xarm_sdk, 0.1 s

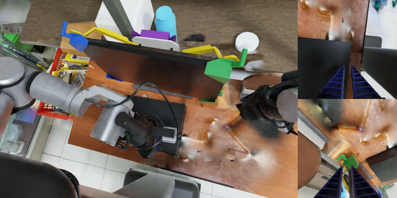R 364 -313 150, 13 25 -96, -82 57 3, 21. L 181 -63 119, -16 -36 -92, -98 -7 20, 17. Camera 179 -173 854, 22 23 -95, 18 -96 -20
right.set_servo_cartesian([363.9, -313.2, 149.8, 178.2, 16.2, -125.1])
right.set_gripper_position(172)
left.set_servo_cartesian([181.0, -62.7, 119.0, 167.9, -19.6, -81.5])
left.set_gripper_position(140)

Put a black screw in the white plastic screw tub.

right.set_servo_cartesian([351.3, -289.9, 125.8, 178.1, 18.3, -130.0])
right.set_gripper_position(165)
left.set_servo_cartesian([185.1, -37.3, 136.2, 166.1, -14.5, -81.1])
left.set_gripper_position(145)
